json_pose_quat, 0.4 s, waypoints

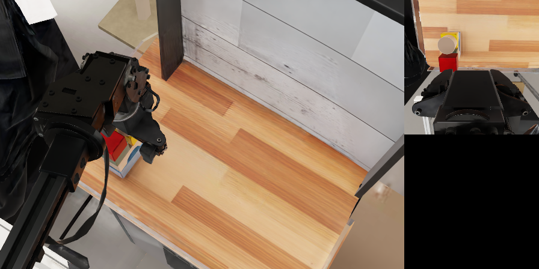R 228 72 177, 1 -1 -100, 0 -100 1, 52. Camera 79 -120 773, 31 19 -93, 54 -84 0
{"arm": {"position": [0.228, 0.072, 0.177], "rotation": [0.003, 1.000, -0.001, 0.006], "gripper": 0.052}}

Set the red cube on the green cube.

{"done": true}
